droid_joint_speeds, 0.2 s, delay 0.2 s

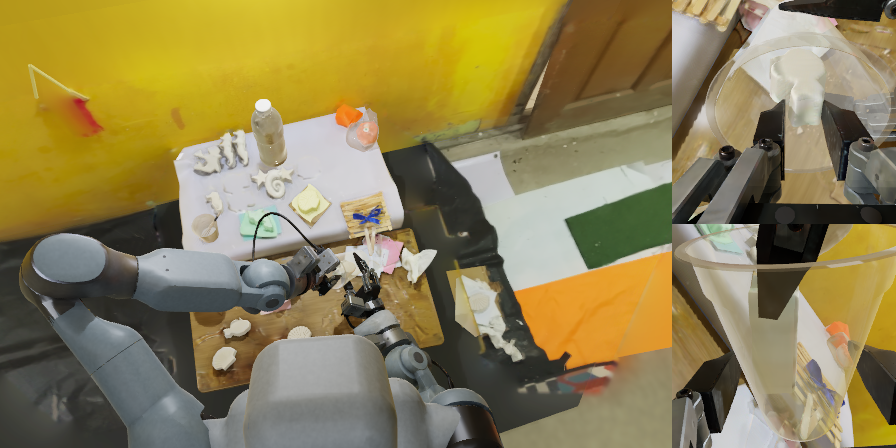R joints -95 73 14 123 -50 -4 -4, 419 -73 120, 92 35 -15, 31 -48 82, 69. L joints -52 -57 103 -125 -113 14 -23, 391 -41 138, 33 -50 -80, -83 -55 0, 22. Camera -6 -13 1285, 42 -3 -91, -7 -100 0

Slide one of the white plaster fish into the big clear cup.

[0.00, 0.01, -0.01, 0.01, -0.02, -0.02, -0.01, 0.72, 0.00, -0.01, 0.00, 0.00, 0.00, -0.01, -0.02, 0.63]
